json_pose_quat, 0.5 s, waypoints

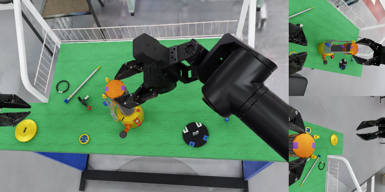R 442 10 235, -7 85 -52, 99 10 3, 53. L 365 230 263, 26 -73 -64, -94 -33 0, 15. Camera 160 -200 874, 38 19 -91, 10 -98 -16
{"right": {"position": [0.442, 0.010, 0.235], "rotation": [0.355, -0.579, -0.650, -0.340], "gripper": 0.053}, "left": {"position": [0.365, 0.230, 0.263], "rotation": [0.246, 0.739, -0.522, 0.346], "gripper": 0.015}}

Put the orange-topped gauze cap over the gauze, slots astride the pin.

{"right": {"position": [0.442, 0.010, 0.234], "rotation": [0.356, -0.579, -0.650, -0.339], "gripper": 0.068}, "left": {"position": [0.365, 0.230, 0.262], "rotation": [0.248, 0.737, -0.525, 0.346], "gripper": 0.016}}
